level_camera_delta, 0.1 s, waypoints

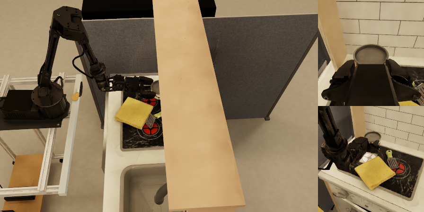R -29 793 665, 95 27 14, 14 1 -99, 53. Camera 871, 0 80 60, 100 0 0

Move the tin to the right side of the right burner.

R500499486500499500497
